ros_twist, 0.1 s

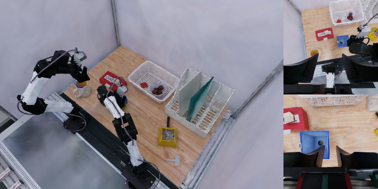R 250 71 132, 71 -4 -70, -6 -100 -1, 41. L 175 273 366, 78 -14 -61, -17 -98 0, 83. Camera -169 -454 1235, 43 35 -84, 63 -78 0

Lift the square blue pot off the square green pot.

right_twist: {linear: {x: 0.012, y: -0.003, z: -0.032}, angular: {x: 0.00, y: 0.00, z: 0.00}}
right_gripper: {position: 0.040}
left_twist: {linear: {x: 0.000, y: 0.000, z: 0.000}, angular: {x: 0.00, y: 0.00, z: 0.00}}
left_gripper: {position: 0.083}
